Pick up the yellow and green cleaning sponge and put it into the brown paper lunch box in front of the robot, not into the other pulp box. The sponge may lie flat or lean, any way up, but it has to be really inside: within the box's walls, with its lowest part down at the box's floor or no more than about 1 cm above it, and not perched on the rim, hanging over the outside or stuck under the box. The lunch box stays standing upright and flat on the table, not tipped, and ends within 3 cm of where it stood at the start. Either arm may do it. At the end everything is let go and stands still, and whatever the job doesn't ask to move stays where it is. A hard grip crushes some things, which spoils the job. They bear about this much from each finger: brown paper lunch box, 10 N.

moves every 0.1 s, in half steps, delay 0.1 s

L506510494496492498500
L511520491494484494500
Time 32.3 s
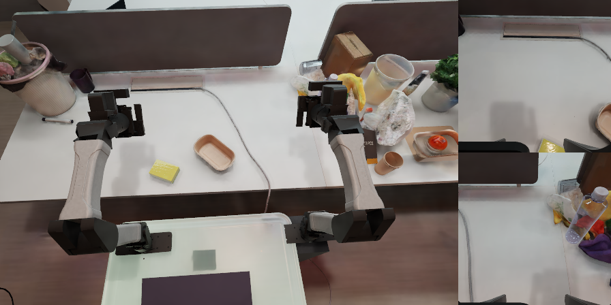C561 R568676381496563578600500504074 L414677370496570571600500506074

L519538483489472489500
L526556474485462485500
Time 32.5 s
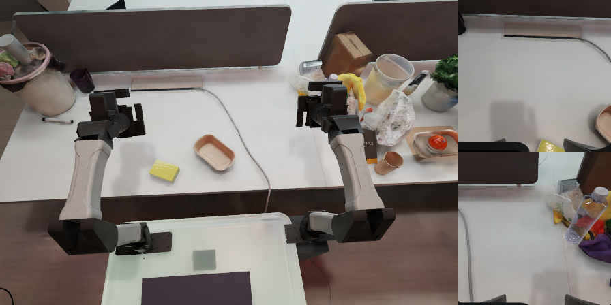C561 R568676381496563578600500504074 L415677370495570571600499509074

L526574466479454483500
L524584463475448482500
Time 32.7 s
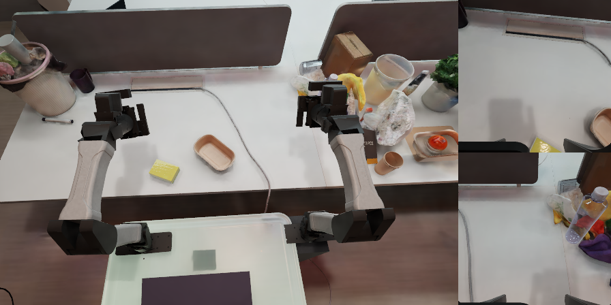C561 R568676381496563578600500504074 L418679368492571570599496516074

L520584463475446482500
L520586467475446482500
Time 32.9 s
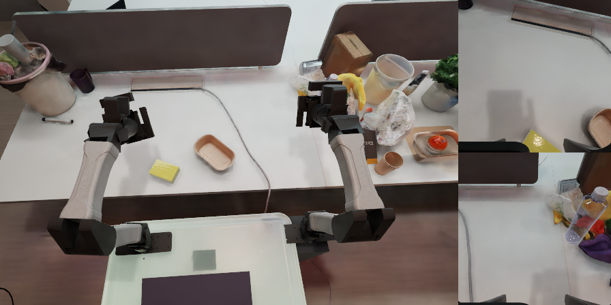C561 R568676381496563578600500504074 L420683366488575565596492527074

L518592467475446482500
L520596469473446482500
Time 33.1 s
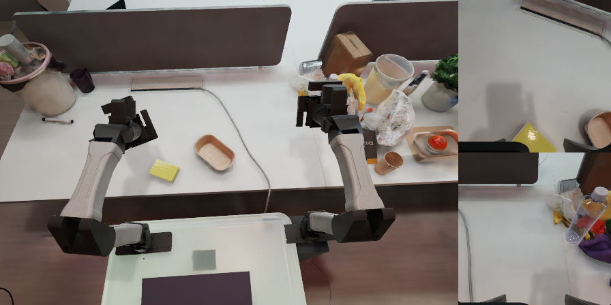C561 R568676381496563578600500504074 L422687364484578561592489538074

L520598469473446484500
L518596469473446484500
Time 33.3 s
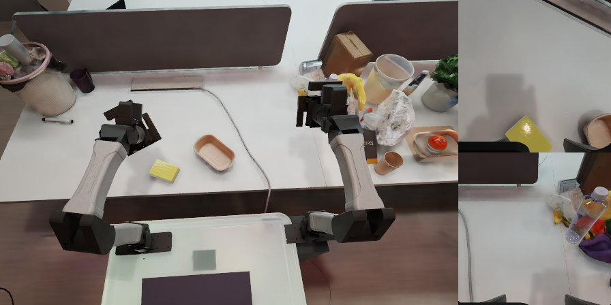C561 R568676381496563578600500504074 L424692362481581555586487549074

L516594471473448484500
L514592471473448484500
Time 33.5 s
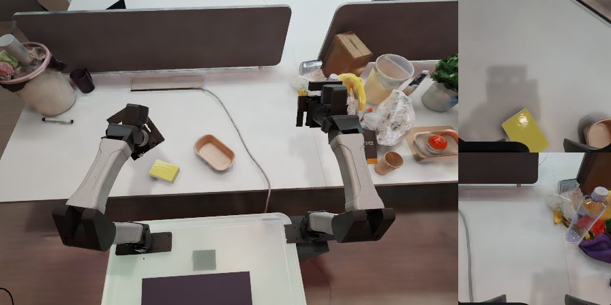C561 R568676381496563578600500504074 L426697361479585549579486560074

L514592471475448484500
L514594469473448484500
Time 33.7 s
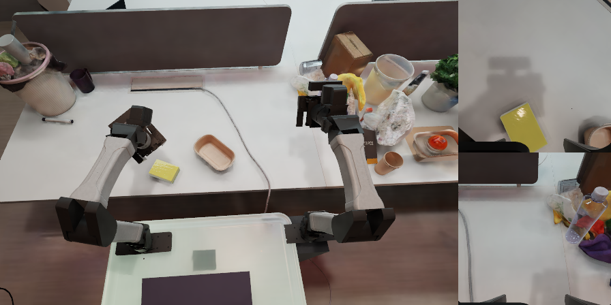C561 R568676381496563578600500504074 L427702360477588542571485569074

L512592471473450484500
L510588473475452486500
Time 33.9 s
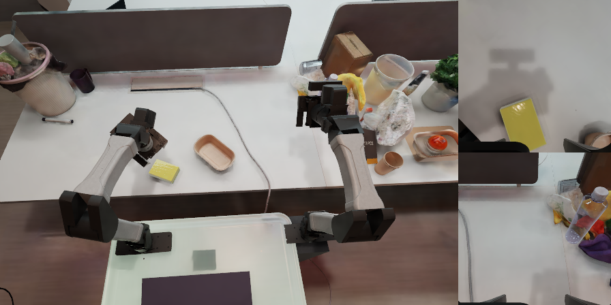C561 R568676381496563578600500504074 L428707359476590536561485578074

L508572472479464489500
L508564474479468489500
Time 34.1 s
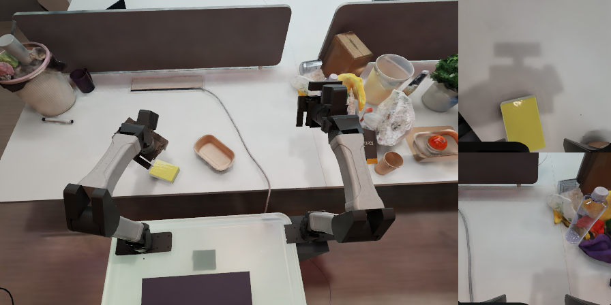C561 R568676381496563578600500504074 L428711359475592530552486584074

L506560474479472489500
L504562474479474489500
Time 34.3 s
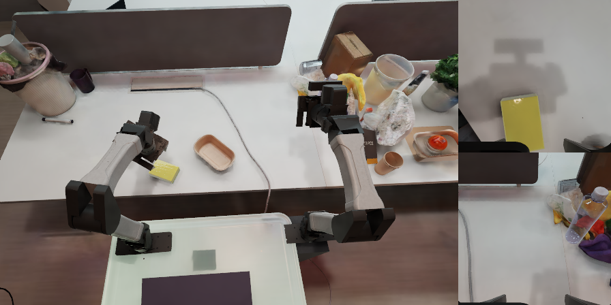C561 R568676381496563578600500504074 L429713359476593527546486588074

L502554472480480493500
L500550474482486495500
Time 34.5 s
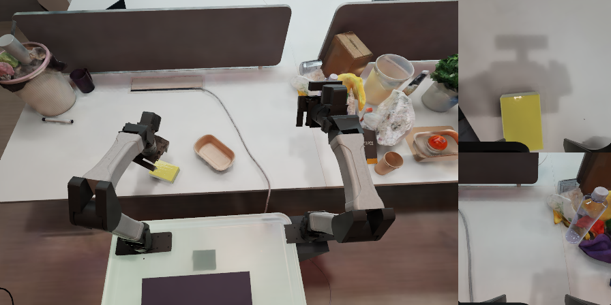C561 R568676381496563578600500504074 L430715358477594524541487590074

L498548476484490497500
L498552474484494499500
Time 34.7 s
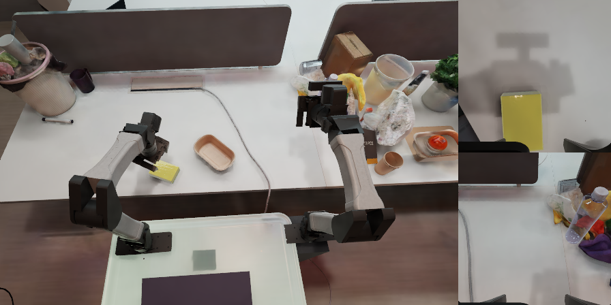C561 R568676381496563578600500504074 L430716358477595523539488591074

L496554476486494499500
L496552476486494499500
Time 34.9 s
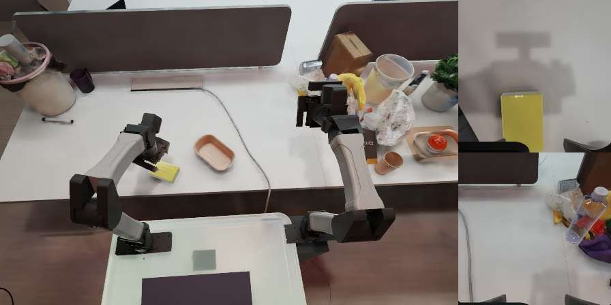C561 R568676381496563578600500504074 L430717358477595522539488591074

L496546476486496499500
L496540476486496499500
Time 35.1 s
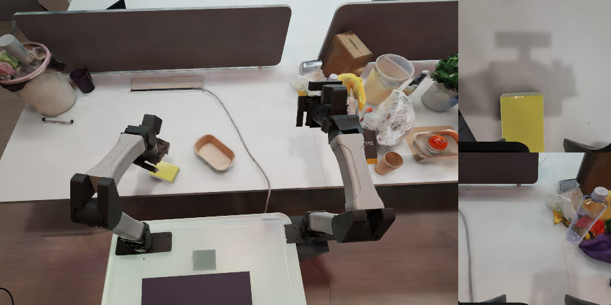C561 R568676381496563578600500504074 L430719358477595522538488592074

L496536476486496499500
L496536476486496499500
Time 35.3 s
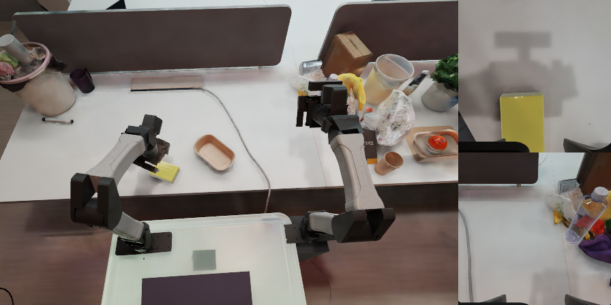C561 R568676381496563578600500504074 L430719358477595522538488592074

L496536476486496499500
L496536476486496499500
L497528480488496499500
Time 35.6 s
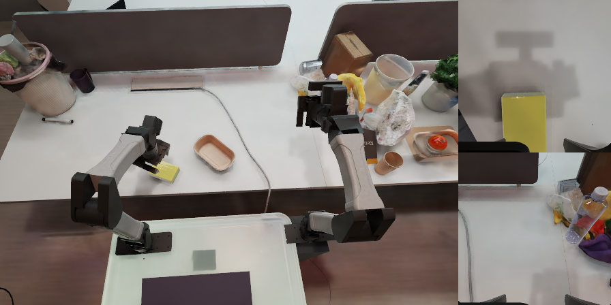C561 R568676381496563578600500504074 L430721357477595520538490592074

L499514488494498500500
L498506494
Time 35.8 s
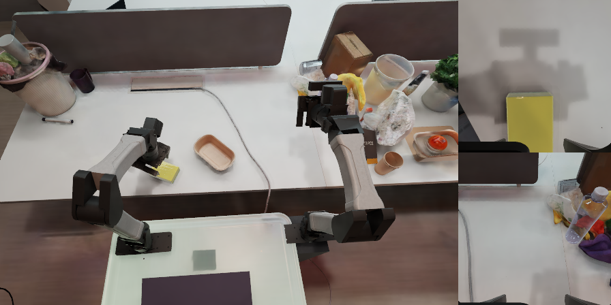C561 R568676381496563578600500504074 L430723356477596517537492593074

L498502496
hold
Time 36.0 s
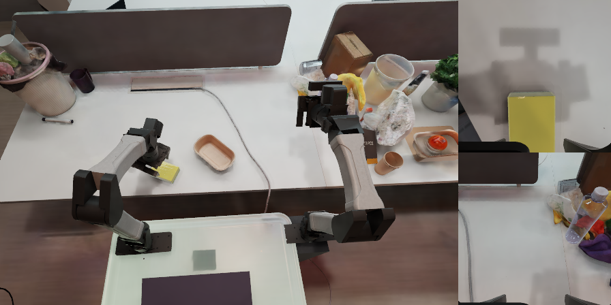C561 R568676381496563578600500504074 L430724355477596516537493593074

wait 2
L498512502496498500500
L498524504494498502500
L498534504492498501500
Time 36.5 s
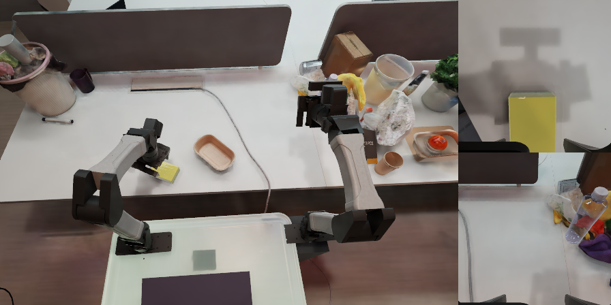C561 R568676381496563578600500504074 L429725355477596515536494593074

L500532504492500501500
L498522502494500502500
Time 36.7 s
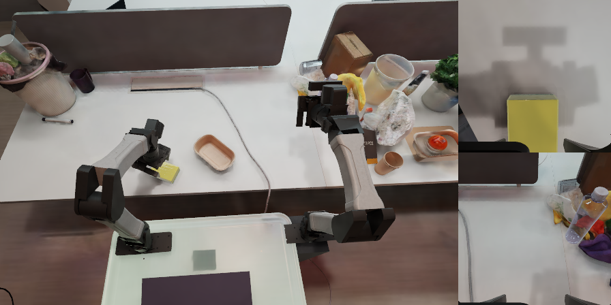C561 R568676381496563578600500504074 L429728355477597512536497593074

L498518502494500502500
L500516504
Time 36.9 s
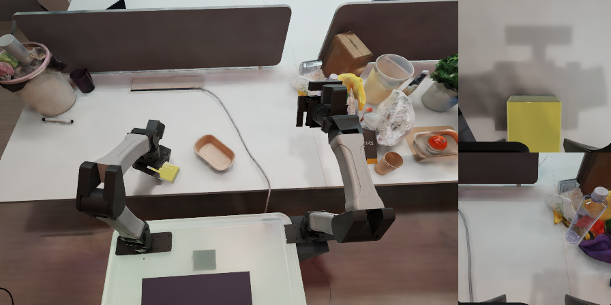C561 R568676381496563578600500504074 L429729355477597510536499593074

L500518504496500502500
L500512504
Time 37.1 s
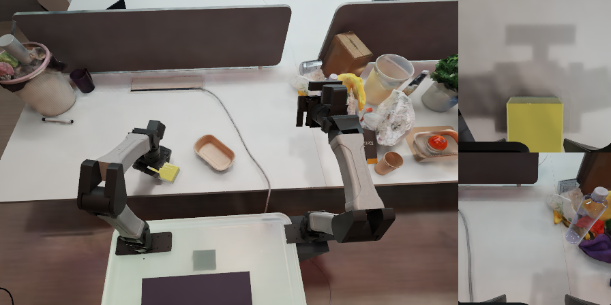C561 R568676381496563578600500504074 L429731355476597509536500593074

L500514502496500502500
L500514502
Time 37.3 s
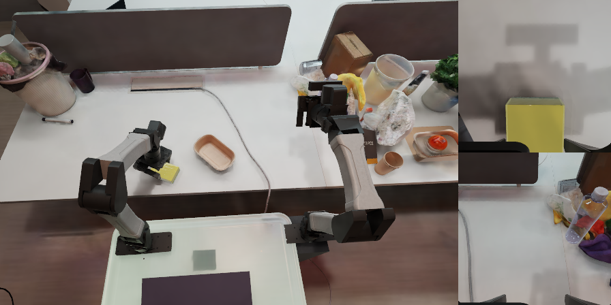C561 R568676381496563578600500504074 L429732355476597508536501593074

L500516502496500502500
L500510502
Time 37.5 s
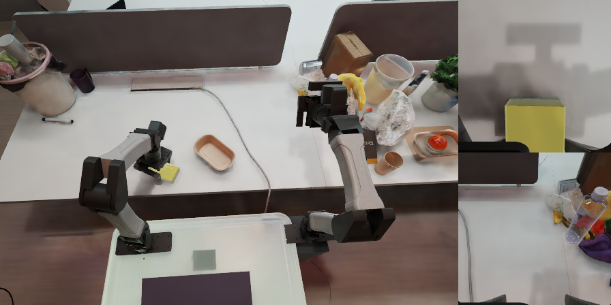C561 R568676381496563578600500504074 L429733355476597507536502593074

L500506502
L500500504
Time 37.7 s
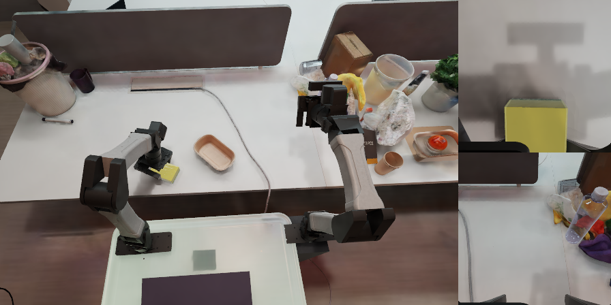C561 R568676381496563578600500504074 L429734355476597506535503593074

L500500504
L500500504
L500500504
L500498504
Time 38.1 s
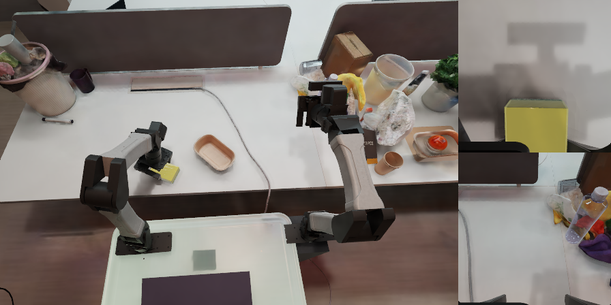C561 R568676381496563578600500504074 L429734354476597505535504593074

L500498506
L500498506
L500498506
L500496506
L500496506
L500496506
L500496506
L500496506
L500496504
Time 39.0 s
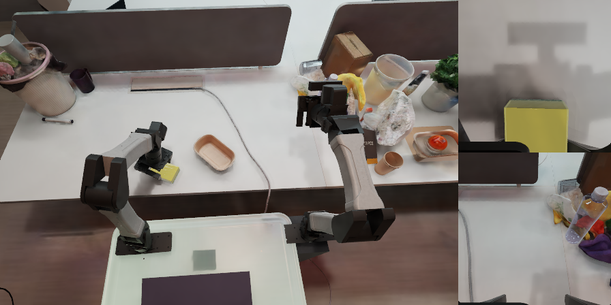C561 R568676381496563578600500504074 L429734355476597505535504593074

hold
hold
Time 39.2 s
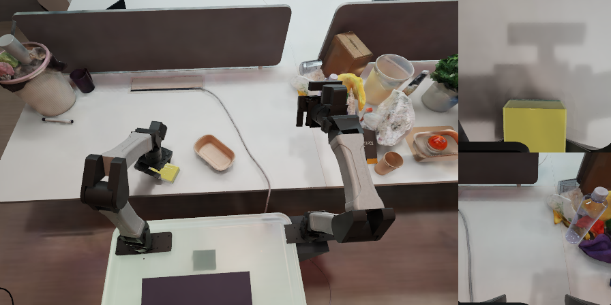C561 R568676381496563578600500504074 L429734355476597505535504593074

hold
L500500500500502500475
L500500500500502500475
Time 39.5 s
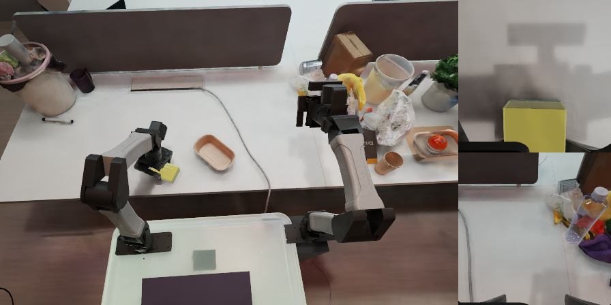C561 R568676381496563578600500504074 L429734355476597505535504593067

L500500500500502500488
L500500500500500498492
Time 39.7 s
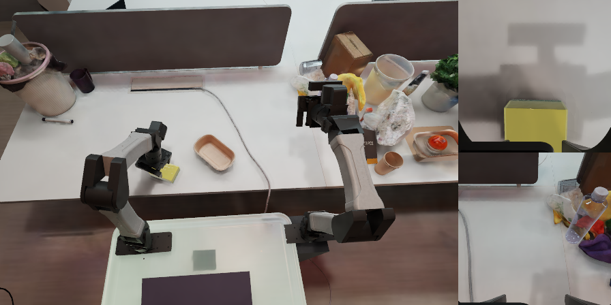C561 R568676381496563578600500504074 L429734355475597505535504593057

L500500500500500500492
L500500500500500500492
L508476503502504498490
L516452507502508498490
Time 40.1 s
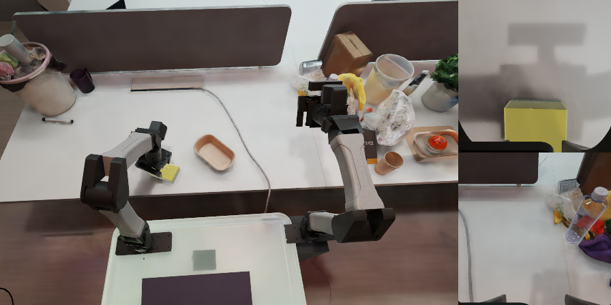C561 R568676381496563578600500504074 L429734355475597505535504593057

L543426517504516498490
L568412528508520497490
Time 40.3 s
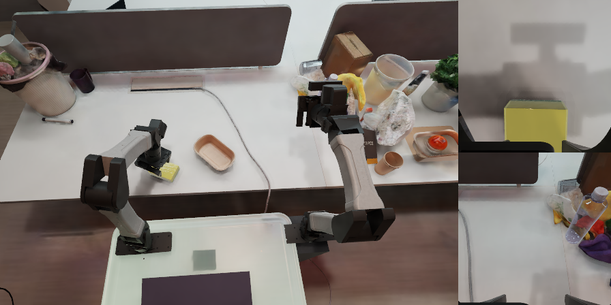C561 R568676381496563578600500504074 L430730355475597504536505593057

L584422533510520495490
L582440531508516497490
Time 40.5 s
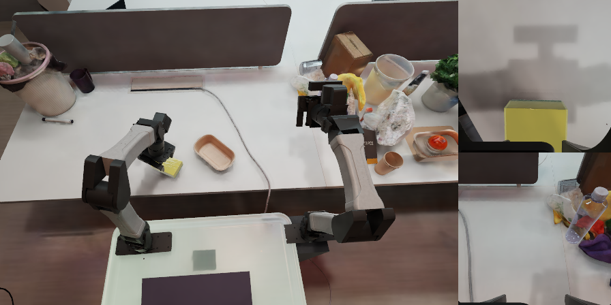C561 R568676381496563578600500504074 L434725358476597507541504591057

L573462523502510496490
L575478519500508498490
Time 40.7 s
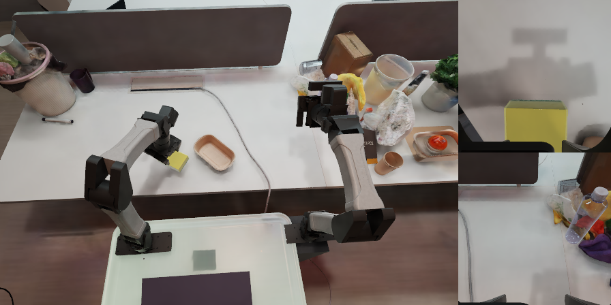C561 R568676381496563578600500504074 L442717362478597513548499588056

L577482521500508498490
L577484521500508498490
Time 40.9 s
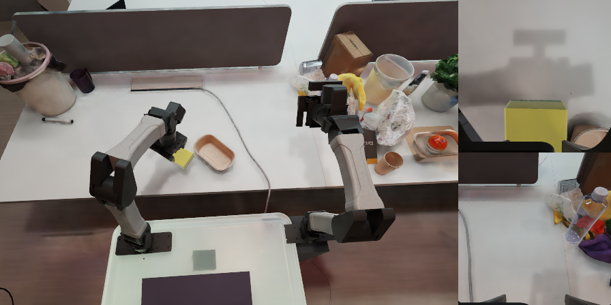C561 R568676381496563578600500504074 L446715364478597514550499587056

L579488523500508498490
L579490523500508498490
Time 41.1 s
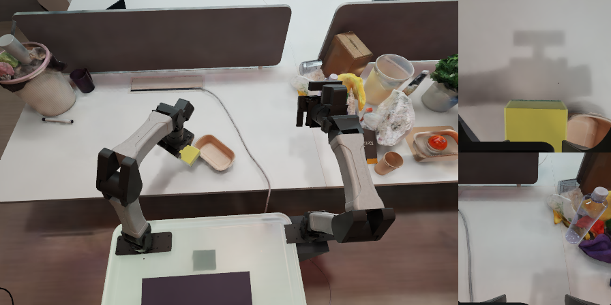C561 R568676381496563578600500504074 L454713367480597516554497584056

L579494523500508498490
L579500521500508498490
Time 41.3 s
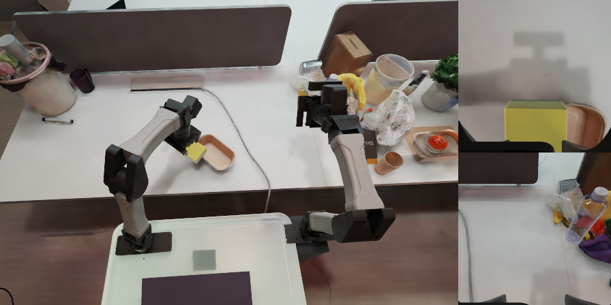C561 R568676381496563578600500504074 L461712369481597517556497583056

L579506521500508498490
L573510519500508500490
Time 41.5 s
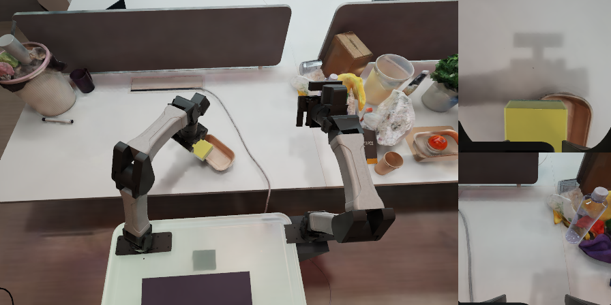C561 R568676381496563578600500504074 L467711372482596519559495581056

L552510509
L542514507500506500490
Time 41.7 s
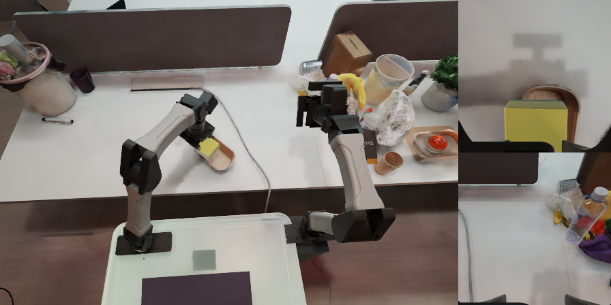C561 R568676381496563578600500504074 L473712374483596520561494579056

L534516506500506500490
L534518506500508500490
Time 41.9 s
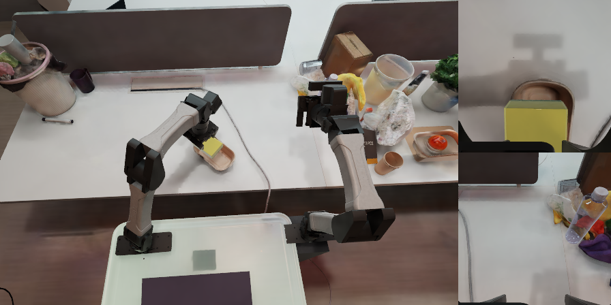C561 R568676381496563578600500504074 L476712375483596521562494578056

L534520506500508500490
L530518504500508500490
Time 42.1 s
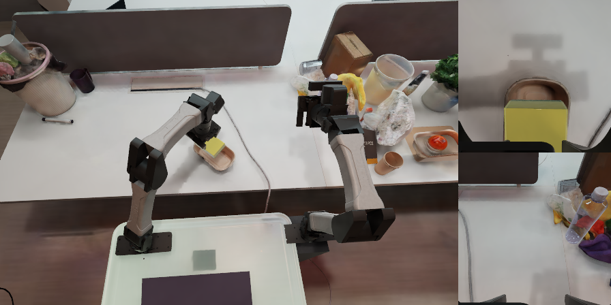C561 R568676381496563578600500504074 L478713376484596521563493577056

L522514501500508502490
L516516499498506502490
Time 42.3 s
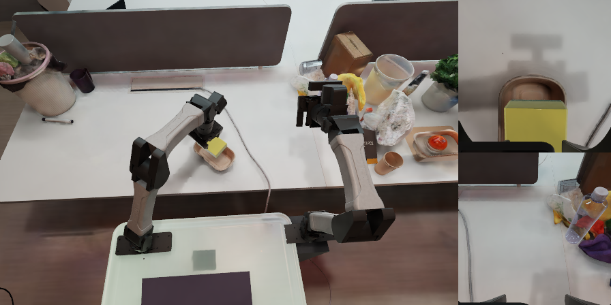C561 R568676381496563578600500504074 L480714377485596522564493576056

L510520497
L508526497
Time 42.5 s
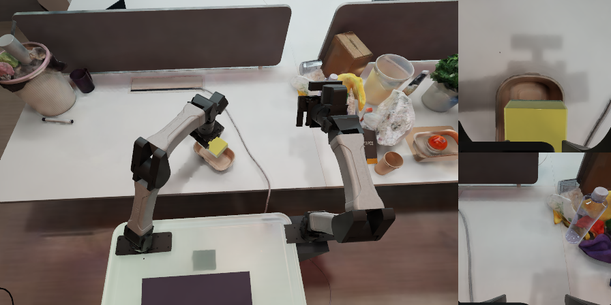C561 R568676381496563578600500504074 L481715377485596522565493576056

L505528492
L501530486496504504490
